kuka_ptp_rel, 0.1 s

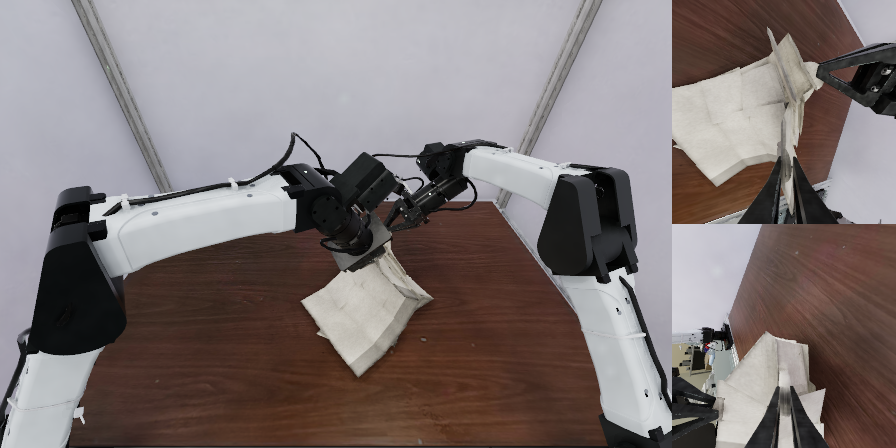R joints 19 137 126 -68 -51 -14, 427 -113 146, -14 77 -63, 57 -46 -69, 10. L joints -58 126 119 -48 -4 -78, 309 -69 175, 37 -44 -82, 25 -80 54, 11. Camera -79 6 575, 77 0 -63, 0 -100 0

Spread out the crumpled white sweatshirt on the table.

R: PTP_REL {A1 0.20, A2 0.60, A3 3.92, A4 -3.39, A5 2.11, A6 0.71}
R: GRIP(0.0)
L: PTP_REL {A1 0.01, A2 2.48, A3 4.95, A4 -3.92, A5 -0.04, A6 -1.02}
L: GRIP(0.0)
